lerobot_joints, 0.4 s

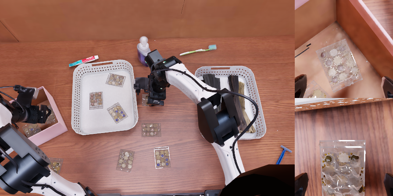R joints 30 138 115 -59 -13 -58, 418 25 39, 1 26 -97, 100 -4 0, 82. L joints 43 111 77 -43 24 49, 342 478 83, 44 -15 -89, -18 -98 8, 82. Camera 6 58 896, 42 -1 -91, -3 -100 0
{"right_j1.pos": 29.6, "right_j2.pos": 138.2, "right_j3.pos": 114.8, "right_j4.pos": -58.5, "right_j5.pos": -12.6, "right_j6.pos": -57.7, "right_grip.pos": 91, "left_j1.pos": 43.3, "left_j2.pos": 110.8, "left_j3.pos": 77.2, "left_j4.pos": -42.8, "left_j5.pos": 23.7, "left_j6.pos": 49.4, "left_grip.pos": 90}

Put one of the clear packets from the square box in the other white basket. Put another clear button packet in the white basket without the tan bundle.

{"right_j1.pos": 30.2, "right_j2.pos": 141.4, "right_j3.pos": 110.9, "right_j4.pos": -53.4, "right_j5.pos": -11.8, "right_j6.pos": -55.5, "right_grip.pos": 91, "left_j1.pos": 43.3, "left_j2.pos": 115.8, "left_j3.pos": 70.4, "left_j4.pos": -31.7, "left_j5.pos": 23.8, "left_j6.pos": 50.1, "left_grip.pos": 90}
